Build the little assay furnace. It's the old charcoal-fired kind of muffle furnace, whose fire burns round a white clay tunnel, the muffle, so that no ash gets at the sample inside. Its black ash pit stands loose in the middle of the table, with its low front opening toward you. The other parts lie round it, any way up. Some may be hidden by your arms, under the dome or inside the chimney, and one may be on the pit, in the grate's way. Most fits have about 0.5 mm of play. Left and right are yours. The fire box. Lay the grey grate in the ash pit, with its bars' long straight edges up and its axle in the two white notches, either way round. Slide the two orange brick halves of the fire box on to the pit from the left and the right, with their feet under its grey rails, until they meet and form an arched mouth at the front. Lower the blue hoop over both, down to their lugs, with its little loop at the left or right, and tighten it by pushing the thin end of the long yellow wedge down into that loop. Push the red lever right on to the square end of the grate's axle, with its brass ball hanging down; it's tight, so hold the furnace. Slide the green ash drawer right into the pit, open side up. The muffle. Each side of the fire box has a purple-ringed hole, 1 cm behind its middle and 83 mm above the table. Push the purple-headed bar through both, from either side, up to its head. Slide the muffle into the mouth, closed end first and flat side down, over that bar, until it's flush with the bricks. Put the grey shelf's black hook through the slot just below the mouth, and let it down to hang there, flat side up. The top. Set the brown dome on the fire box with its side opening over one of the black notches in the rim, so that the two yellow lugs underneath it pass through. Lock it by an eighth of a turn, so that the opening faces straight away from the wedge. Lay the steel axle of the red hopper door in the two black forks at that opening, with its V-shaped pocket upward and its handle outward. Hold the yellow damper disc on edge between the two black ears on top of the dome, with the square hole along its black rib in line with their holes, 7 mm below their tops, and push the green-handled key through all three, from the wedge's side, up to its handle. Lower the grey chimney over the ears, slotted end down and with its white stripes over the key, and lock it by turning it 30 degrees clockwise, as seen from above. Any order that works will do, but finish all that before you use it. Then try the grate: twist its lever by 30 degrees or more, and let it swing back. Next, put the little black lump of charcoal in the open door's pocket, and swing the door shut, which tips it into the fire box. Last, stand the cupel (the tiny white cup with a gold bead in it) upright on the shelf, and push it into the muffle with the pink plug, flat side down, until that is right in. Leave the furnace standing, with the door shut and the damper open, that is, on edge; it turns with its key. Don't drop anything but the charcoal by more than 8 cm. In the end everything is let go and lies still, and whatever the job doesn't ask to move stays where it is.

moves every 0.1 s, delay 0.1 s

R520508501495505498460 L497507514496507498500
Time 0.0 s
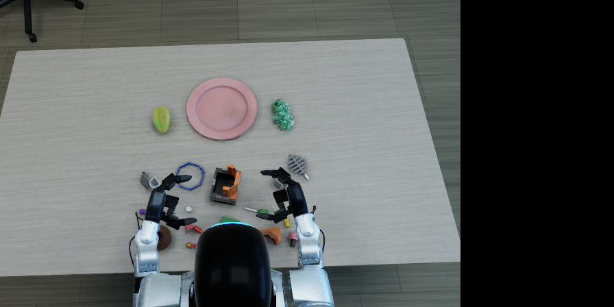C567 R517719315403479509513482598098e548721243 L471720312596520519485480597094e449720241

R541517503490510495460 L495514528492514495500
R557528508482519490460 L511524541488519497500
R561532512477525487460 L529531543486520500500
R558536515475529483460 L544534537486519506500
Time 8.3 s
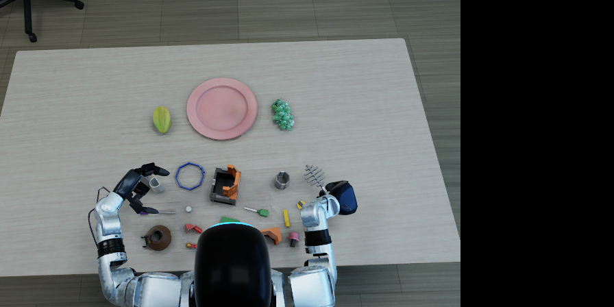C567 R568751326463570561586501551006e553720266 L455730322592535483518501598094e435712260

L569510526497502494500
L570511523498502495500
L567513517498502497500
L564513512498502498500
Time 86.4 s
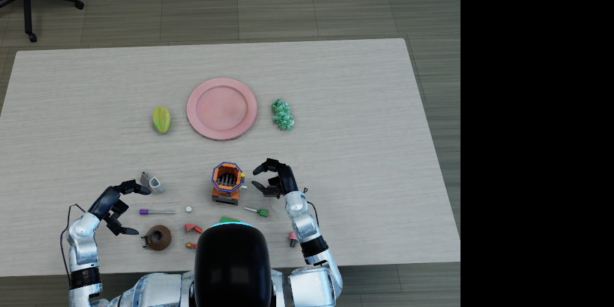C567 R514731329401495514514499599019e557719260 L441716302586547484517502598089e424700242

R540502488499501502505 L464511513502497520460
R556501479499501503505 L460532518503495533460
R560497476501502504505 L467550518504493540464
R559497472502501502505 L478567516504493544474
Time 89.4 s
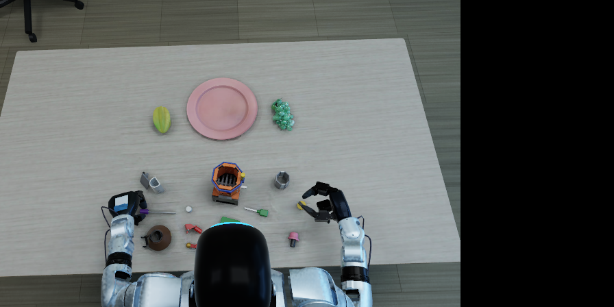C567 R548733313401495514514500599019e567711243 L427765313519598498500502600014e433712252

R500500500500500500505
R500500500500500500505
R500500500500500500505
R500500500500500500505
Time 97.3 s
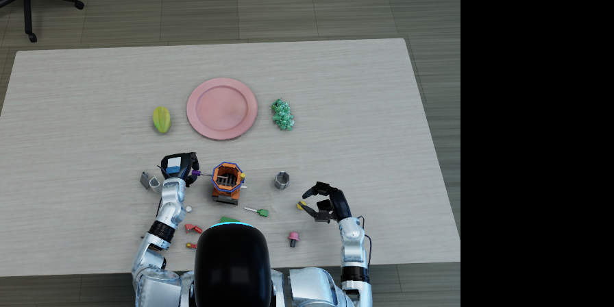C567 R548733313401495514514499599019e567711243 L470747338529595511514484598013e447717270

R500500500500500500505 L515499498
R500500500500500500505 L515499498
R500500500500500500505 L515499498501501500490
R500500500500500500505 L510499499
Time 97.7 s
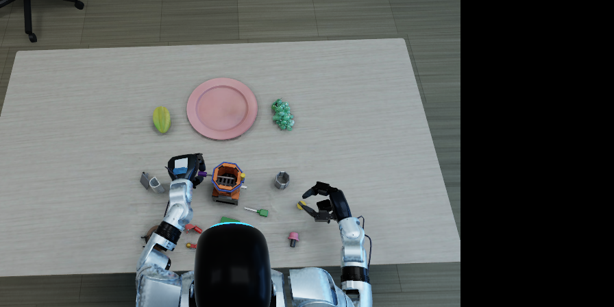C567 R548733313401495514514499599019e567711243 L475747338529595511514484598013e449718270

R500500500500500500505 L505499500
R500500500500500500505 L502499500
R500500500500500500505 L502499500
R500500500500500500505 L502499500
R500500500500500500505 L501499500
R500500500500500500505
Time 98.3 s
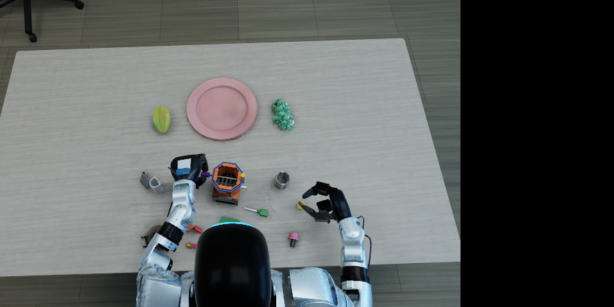C567 R548733313401495514514499599019e567711243 L476747337529595511514484598013e450718270

R500500500500500500505
R500500500500500500505
R500500500500500500505
R500500500500500500505 L501499500
R500500500500500500505 L503499500
R500500500500500500505 L503500500
R500500500500500500505 L504500500
R500500500500500500505 L503500500
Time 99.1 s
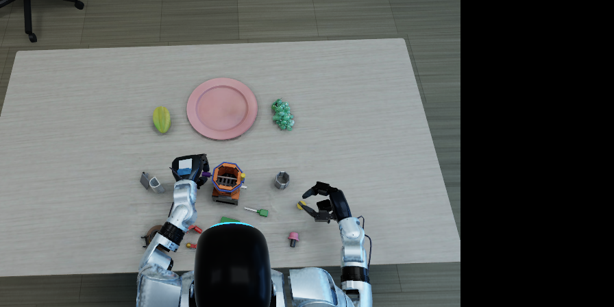C567 R548733313401495514514499599019e567711243 L477746337529595512514484598013e451718270

R500500500500500500505 L503500500
R500500500500500500505 L503500500
R500500500500500500505 L504500500
R500500500500500500505 L506500499
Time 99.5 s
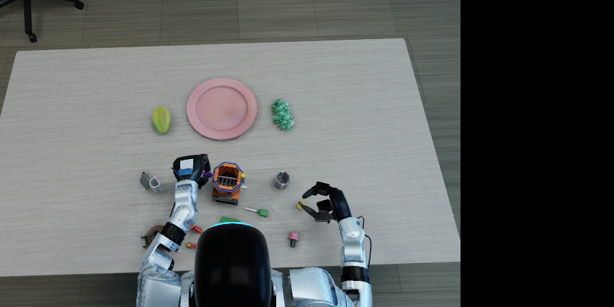C567 R548733313401495514514499599019e567711243 L477746337529595512514484598013e451719270

R500500500500500500505 L507500499
R500500500500500500505 L507500499
R500500500500500500505 L507499499
R500500500500500500505 L506499499
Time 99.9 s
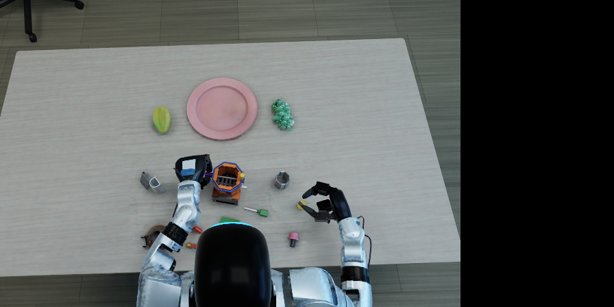C567 R548733313401495514514499599019e567711243 L480746337529595512514484598013e452719270

R500500500500500500505 L505500499
R500500500500500500505
R500500500500500500505
R500500500500500500505 L501500500500500500515
R500500500500500500505 L501500500500500500515
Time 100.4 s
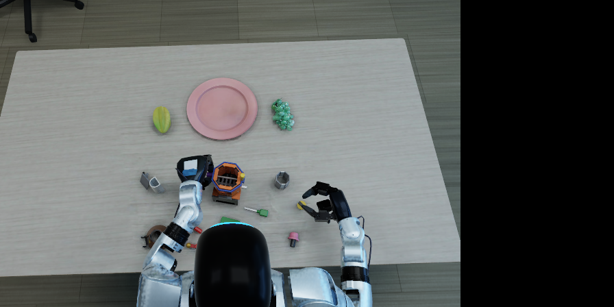C567 R548733313401495514514499599019e567711243 L480746337529595512514484598014e453719270

R500500500500500500505 L501500500500500500512
R500500500500500500505 L500500500500500501508
R500500500500500500505 L499500500500500501507
R500500500500500500505 L500500500500500500506
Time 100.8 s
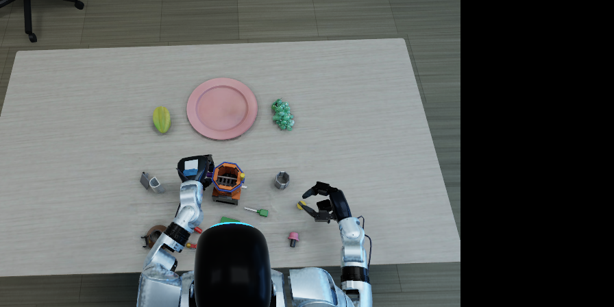C567 R548733313401495514514499599019e567711243 L481746337529595512514483598018e453719270

R500500500500500500505 L500500500500500500506
R500500500500500500505 L497491499500500500505
R500500500500500500505 L494483498500500500505
R500500500500500500505 L493479498500500500505
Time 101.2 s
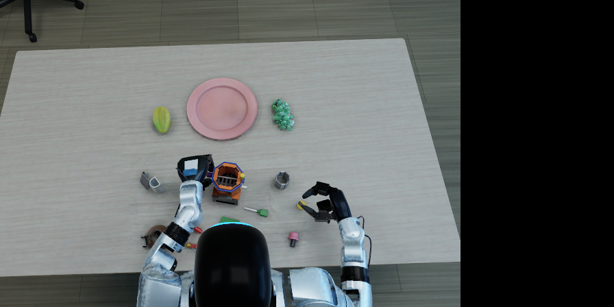C567 R548733313401495514514499599019e567711243 L480744337529595512515484598019e452719270

R500500500500500500505 L493481497500499500505
R500500500500500500505 L495489498500499500505
R500500500500500500505 L497494500501499500505
R500500500500500500505 L498499500500499500505
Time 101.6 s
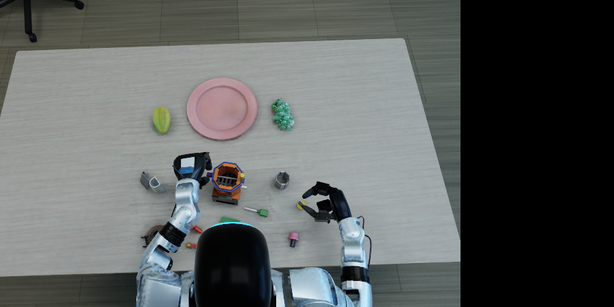C567 R548733313401495514514499599019e567711243 L479739336529595512515484597019e450718270

R500500500500500500505 L497500500500499500505
R500500500500500500505 L498500500500499500505
R500500500500500500505 L498500500500500500505
R500500500500500500505 L498500500500500500505
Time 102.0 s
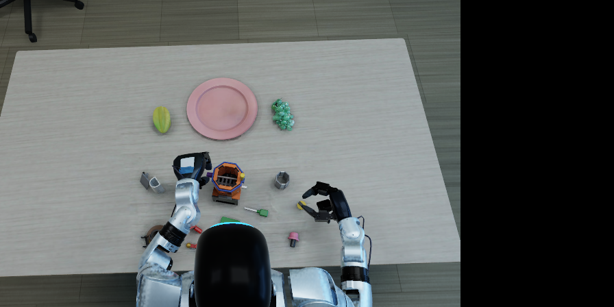C567 R548733313401495514514499599019e567711243 L479739336529595512514483598019e450718270

R500500500500500500505 L498500500500500500505
R500500500500500500505 L500500500500500500505
R500500500500500500505 L500500500500500500505
R500500500500500500505
R496509507495502494479 L484505501493503496479
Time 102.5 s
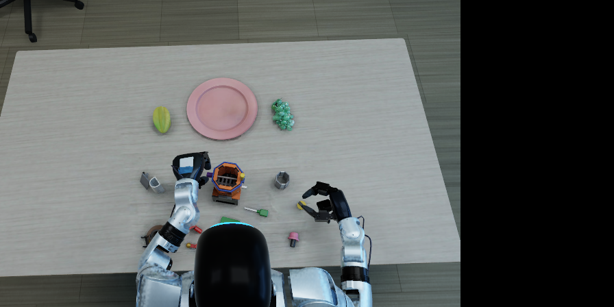C567 R548733313401495514514499599019e567711244 L478739336529595512514483598019e449717270

R493519513490504489479 L468510502487506492479
R471527520486505485486 L468515500482508481487
R452530523485506484500 L480516497480507472500
R437531523486505484500 L493509499486503464500
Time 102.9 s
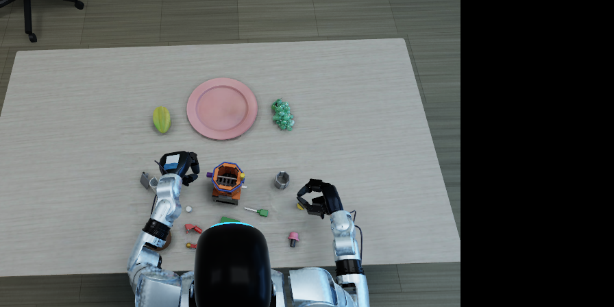C567 R540739320403509520521508597000e564714250 L469744335543590492521499598000e444715271

R434533519486505485500 L498502503491497461500
R439532515488503487500 L507502506498493464500
R443531512490502488500 L514506508502490468500
R460526507493501491500 L515509505503493480500
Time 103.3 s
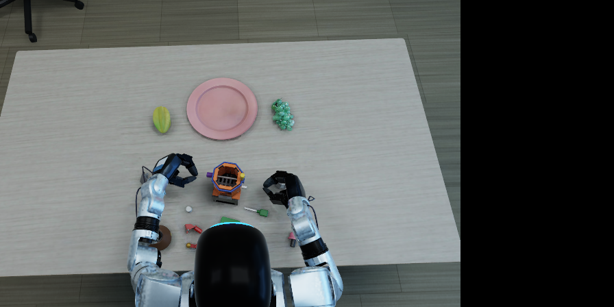C567 R518747327406524524529517594000e553720262 L470747336576565490515498599000e445715272

R471520503496499493500 L512509503502496490500
R487511501499499495500 L507505502501498497500
R491504500500498497500 L505501502
R495500500 L503499502
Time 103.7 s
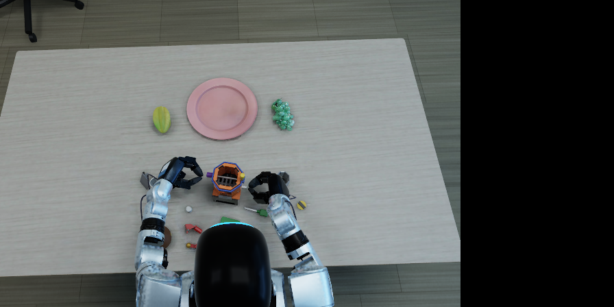C567 R512752328408530524531520593000e547722266 L473750336581559494510495599000e448716272

R495499501 L502498502
R495498501 L502498502
R495498501 L502498502
R496499500 L501499501
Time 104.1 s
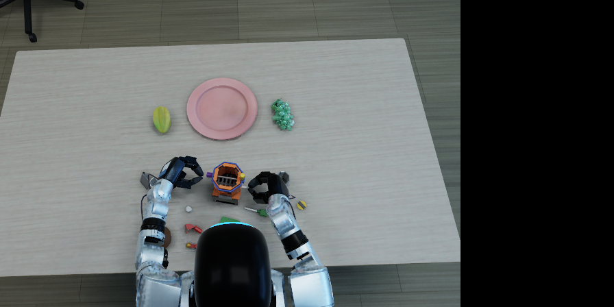C567 R511752328408530523530519594000e547722266 L473750337581559494511495599000e448716273

R497499500
hold
hold
hold
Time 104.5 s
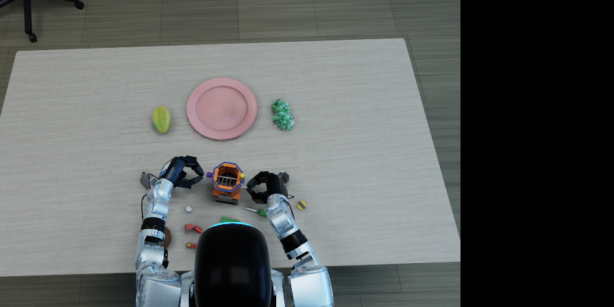C567 R511752328408531523529519594000e546722266 L473750337581558494510495599000e448716273

hold
R496501501 L503500500
R492502502 L507499499
R491503502 L508499499
R492503501 L507499499
R495502501 L503502498
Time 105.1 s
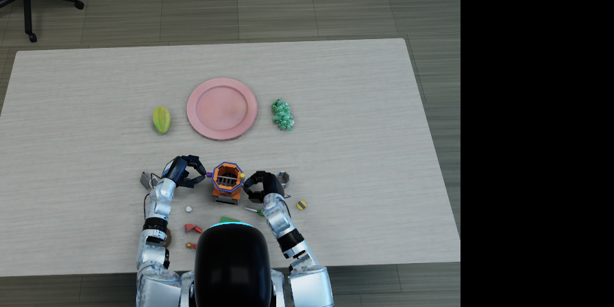C567 R508753329407530523529519594000e544722267 L475749337582557495510495599000e449717272

R496502501 L503502497
R496501500 L503502497
R497501500 L503502497
R497501500 L503503497
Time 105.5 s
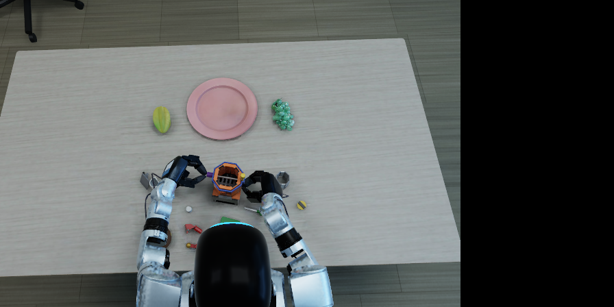C567 R507753329408531523529518594000e543722268 L476749337582558496509495599000e449717272

L503503497
L503502497
L502502497
L502502497
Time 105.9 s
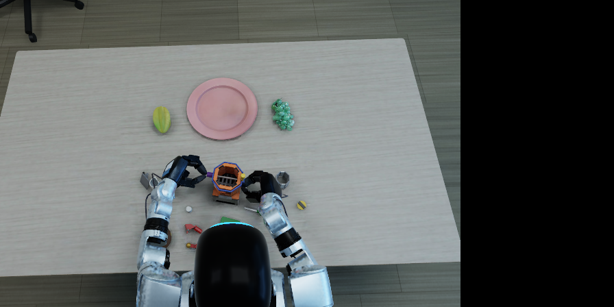C567 R507753329408531523530519594000e543722268 L476749337581558496509494599000e449717272

L502502498
L501502498
L501502498
L501501498
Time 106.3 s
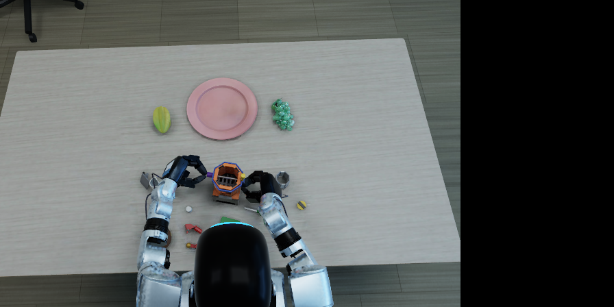C567 R507753329408531523529519594000e543722268 L476749337581558496509494599000e449717272

hold
hold
hold
hold
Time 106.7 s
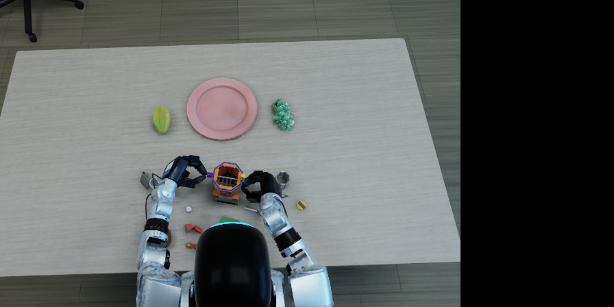C567 R507753329408531523530518594000e544722268 L476749337581558496509494599000e448717271

R511495498 L484482499500497499540
R523491496500498499500 L468463499500494498540
R521474497504491491500 L445456497500484497540
R514462500506484483500 L429456499502475497529
R503453501508479477500 L422473492501467495521
